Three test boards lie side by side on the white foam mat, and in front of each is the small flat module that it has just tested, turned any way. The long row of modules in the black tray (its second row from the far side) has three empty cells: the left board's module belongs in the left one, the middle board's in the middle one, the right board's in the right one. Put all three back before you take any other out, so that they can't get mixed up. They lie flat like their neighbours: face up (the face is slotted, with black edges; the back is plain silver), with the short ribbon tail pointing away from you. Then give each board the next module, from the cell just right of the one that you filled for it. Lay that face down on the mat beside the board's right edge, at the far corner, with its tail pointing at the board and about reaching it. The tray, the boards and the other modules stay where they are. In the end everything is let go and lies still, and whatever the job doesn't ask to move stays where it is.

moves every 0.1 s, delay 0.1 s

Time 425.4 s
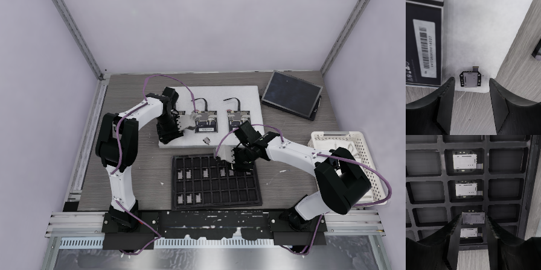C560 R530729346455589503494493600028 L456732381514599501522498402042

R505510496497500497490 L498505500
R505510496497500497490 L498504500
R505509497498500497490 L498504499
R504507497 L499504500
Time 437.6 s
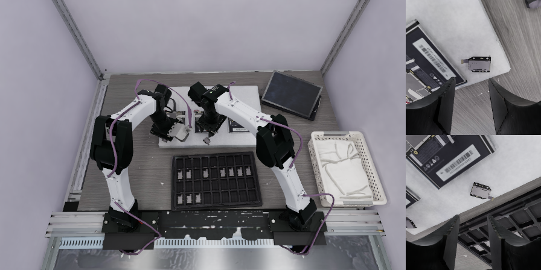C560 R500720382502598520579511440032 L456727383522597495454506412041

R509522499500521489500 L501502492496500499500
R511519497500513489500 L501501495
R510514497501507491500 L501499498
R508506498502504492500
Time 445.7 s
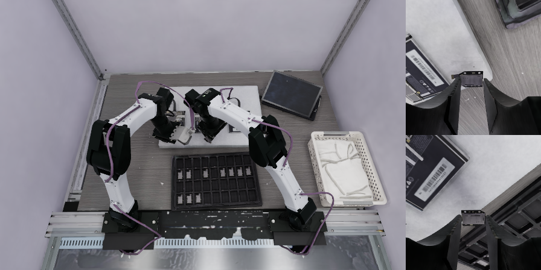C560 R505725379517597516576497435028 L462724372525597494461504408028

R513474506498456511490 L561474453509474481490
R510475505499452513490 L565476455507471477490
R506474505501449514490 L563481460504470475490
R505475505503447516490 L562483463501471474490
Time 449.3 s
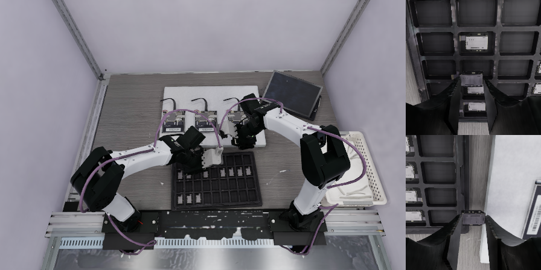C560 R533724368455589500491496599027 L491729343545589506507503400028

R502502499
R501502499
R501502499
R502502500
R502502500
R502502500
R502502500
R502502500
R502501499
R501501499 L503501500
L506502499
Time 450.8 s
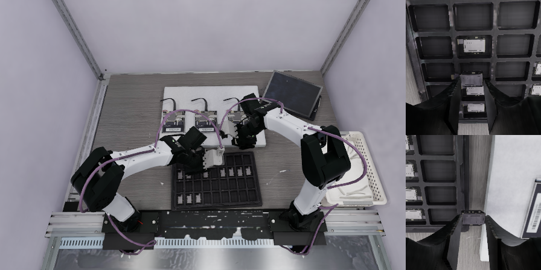C560 R534724368455589500491496599028 L493728343546588506505504400028

L500513500498498504490
L500512501498498503490
L500509501499498502490
L500507501499498502490
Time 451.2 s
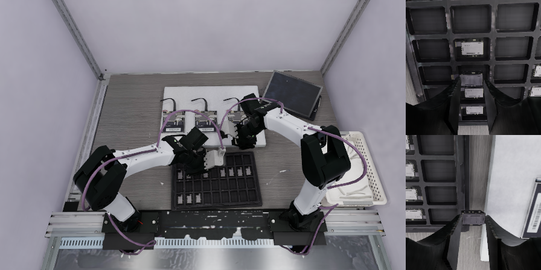C560 R534724368455590500491496599028 L493730342545589504505502400028

L500508501499498502490
L500508501499498502490
L500507501
L501504502
L501501502
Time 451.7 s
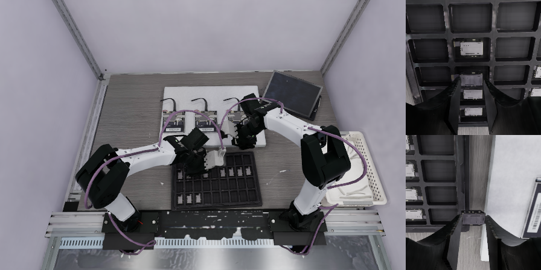C560 R534724368455590500491496600028 L492731342543590503506501400028

L502500501
hold
hold
hold
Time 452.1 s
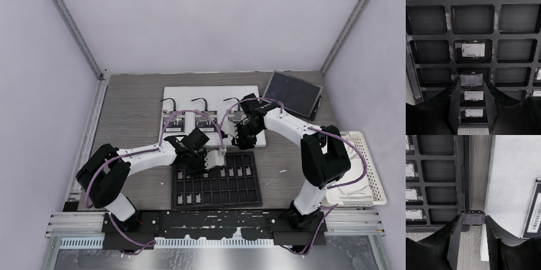C560 R534724368455590500491496600028 L493731342544590504507502400028

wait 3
L498503499499500501490
L498506499
L497509498498500503490
L497508498498500503490
L496509498498500503490
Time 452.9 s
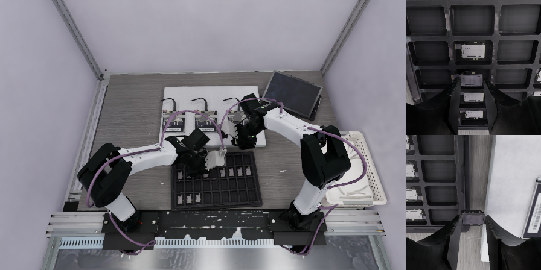C560 R534725368456590500491496600028 L493733342543590504507501400028

L497507498498500502490
L498505498
L498504498
L498502499
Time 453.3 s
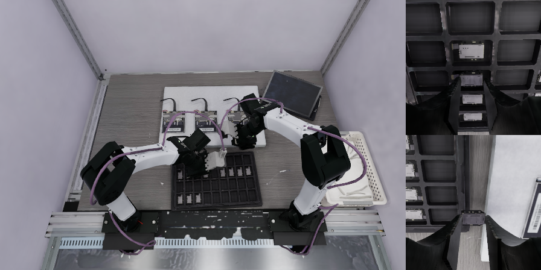C560 R534725368456590500491496600028 L492735342541591502507500400028

L498502499
L498502498
L498502498
L498502498
L498502498
L498502498
L498502498
L498502498
L498501498
L498501498
L498501498499500501514
L498501498499500501505
L498501498
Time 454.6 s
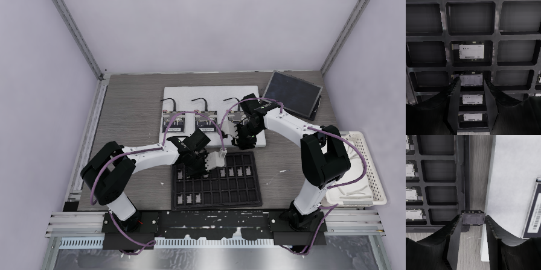C560 R534725368456590500491496600028 L492735342541591502507500400033

L498501499
L498501499
L499501499
L499501499
L502489502503500497500
L505476505506500494500
L506467506508500491500
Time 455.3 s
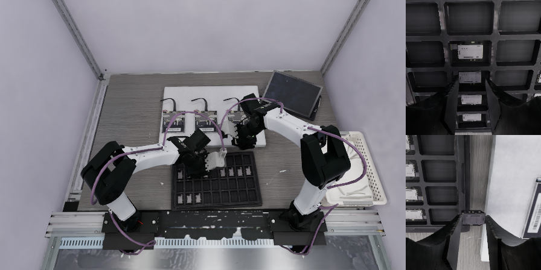C560 R534725368456590500491496600028 L492735342541591502507499400033

L508460507510500489500
L507461507510500489500
L505465505509500491500
L499472505506500494500
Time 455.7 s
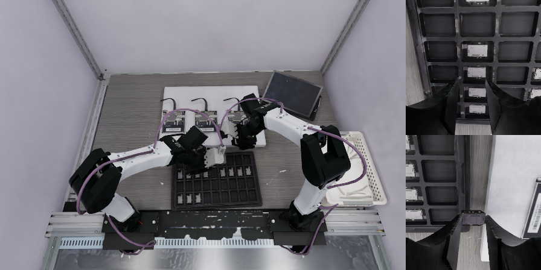C560 R534725368456590500491496600028 L494725344549587510507507400033

L493476506504500496500
L480474512
L470469518502501499500
R497494498 L456461526502502498500
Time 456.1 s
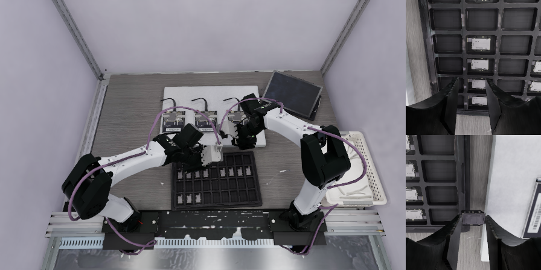C560 R534725368456590500491496600028 L490721345550586512509508401033

R493489495 L449455531503504497500
R482483486501500501490 L448457528503506496500
R470478475 L451463522503507496500
R454479461503499503490 L467472511502509496500
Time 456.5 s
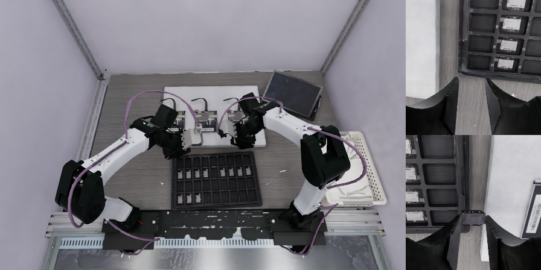C560 R530723366455589499491497600028 L471711357549586515515509401033

R444479454506500504490 L479477506502509496500
R442488453506502506490 L493481501502509496500
R445500454505504506490 L501485500503508496500
R459514465502506503490 L505488500502506496500
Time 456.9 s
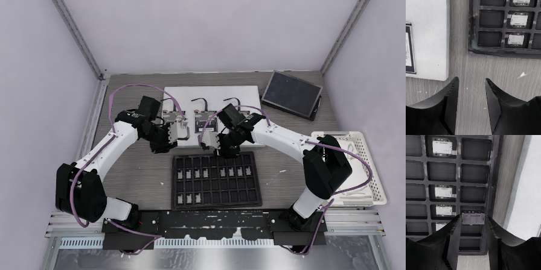C560 R513718353452588499485493599028 L464708358550586513511508401033

R470520475501507501490 L504488502502504497500
R484524488500507499490 L504488503503503497500
R494531494498506496490 L504488503503502497500
R502531497497504494490 L504490503503501497500
